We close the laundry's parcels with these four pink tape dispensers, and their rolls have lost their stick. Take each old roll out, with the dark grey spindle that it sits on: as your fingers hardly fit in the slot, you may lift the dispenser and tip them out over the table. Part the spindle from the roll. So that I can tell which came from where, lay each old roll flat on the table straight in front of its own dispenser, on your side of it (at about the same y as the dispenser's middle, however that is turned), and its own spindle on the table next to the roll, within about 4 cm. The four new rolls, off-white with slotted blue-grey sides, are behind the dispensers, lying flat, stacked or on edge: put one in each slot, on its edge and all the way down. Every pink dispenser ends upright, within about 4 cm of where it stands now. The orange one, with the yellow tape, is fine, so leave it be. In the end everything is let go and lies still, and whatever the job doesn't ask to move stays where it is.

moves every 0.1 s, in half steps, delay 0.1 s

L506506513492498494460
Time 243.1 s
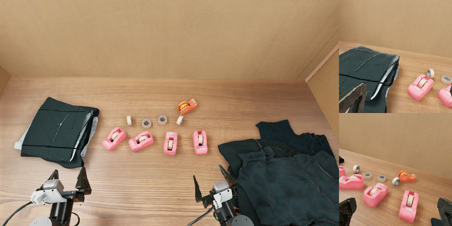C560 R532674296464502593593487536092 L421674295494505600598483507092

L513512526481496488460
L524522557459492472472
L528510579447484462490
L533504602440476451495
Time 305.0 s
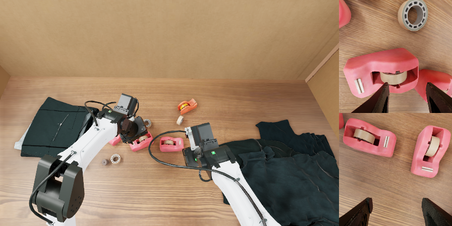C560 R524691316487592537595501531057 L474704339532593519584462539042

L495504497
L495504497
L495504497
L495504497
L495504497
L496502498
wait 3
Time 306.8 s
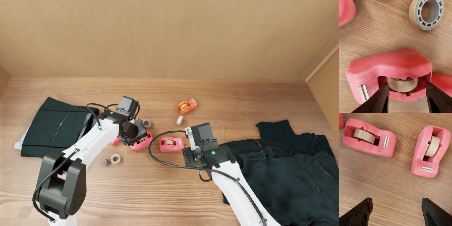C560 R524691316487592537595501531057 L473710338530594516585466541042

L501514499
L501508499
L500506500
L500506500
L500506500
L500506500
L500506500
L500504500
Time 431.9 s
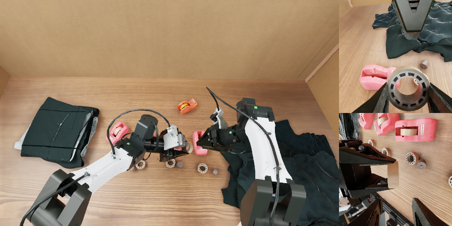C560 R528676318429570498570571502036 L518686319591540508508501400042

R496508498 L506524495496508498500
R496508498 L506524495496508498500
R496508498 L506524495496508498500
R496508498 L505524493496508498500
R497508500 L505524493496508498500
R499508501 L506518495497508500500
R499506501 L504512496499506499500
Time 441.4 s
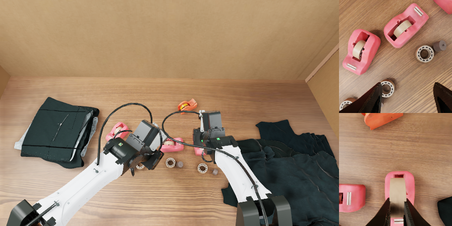C560 R534696339493584554600504508015 L487689315527591532579498439057

R510510502497504494500 L490522501498494507500
R511510503497504494500 L490522501498494507500
R511510503497504494500 L490522501498494507500
R510510502497504494500 L490522501498494507500
R511510503497504494500 L490522501498494507500
R511510503497504494500 L492520500498494507500
R511510503497504494500 L493516498500496506500
R510510502497504494500 L495512497
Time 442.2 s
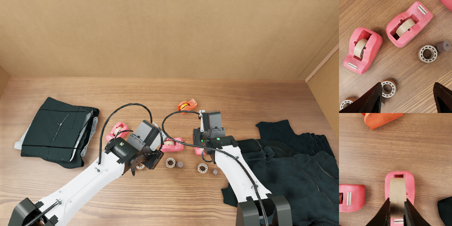C560 R534696339493584554600504508015 L486690315524591533581500441057

R510510502497504494500 L496510496
R510506502499504496500 L496508496
R508506503 L496508496
R508506503 L496508496
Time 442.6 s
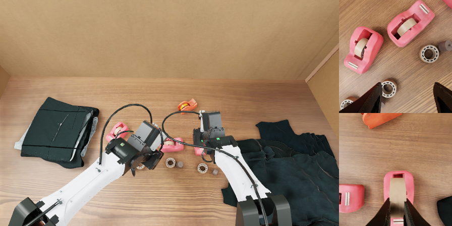C560 R534696339493584554600503507015 L486691315524591533581500441057

R507506502 L496506496
R508506503 L496506496
R508506503 L496506496
R508506503 L496506496
R507506502 L496506496
R507506502 L496506496
R507504502 L497504497
R507502502
R505502503
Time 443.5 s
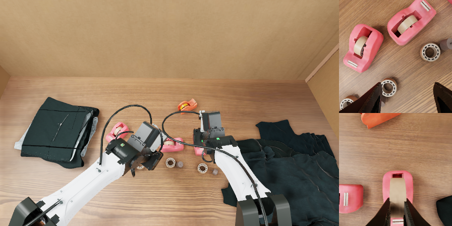C560 R534697339494585553600503507015 L486692315523592533581501441057

R505504503
R506508500
R504514499496502498500
R503516497
R503520497495502497500
R503522497495502497500
R503518497
R503518497495500497500
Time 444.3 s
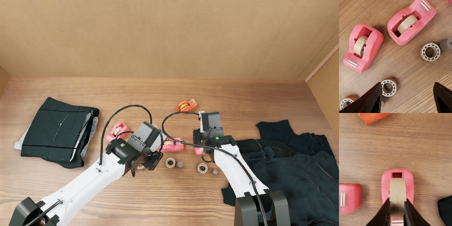C560 R534700339495586551600502507015 L486692315523592533581501441057

R503520497495500497500
R503518497
R503518497
R503518497495500497500
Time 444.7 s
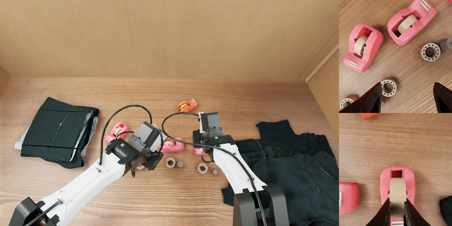C560 R534701339495586550600502506015 L486692315523592533581501441057

R503518497
R503520497495500497500
R503518497
R503518497495500497500
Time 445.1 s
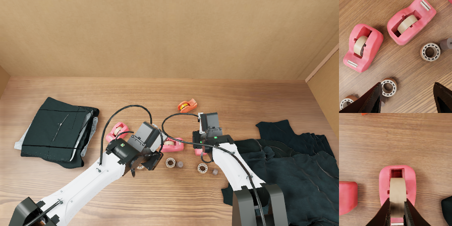C560 R534704338495588548600502506015 L486692315523592533581501441057

R503520497495500497500
R503522497495500497500
R503518500
R503520500495500497500
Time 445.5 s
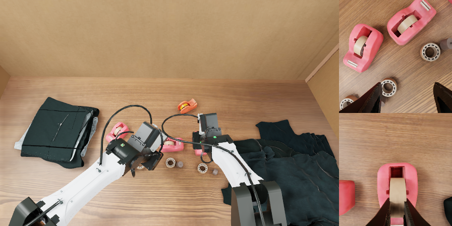C560 R535706338496589546600502506015 L486692315523592533581501441057

R503520500
R503518500
R501506501
R503502500
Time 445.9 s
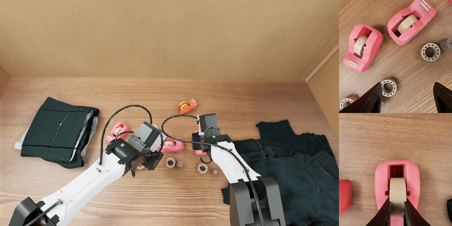C560 R535708338496589545600502506015 L486692315523592533581501441057

hold
hold
hold
hold
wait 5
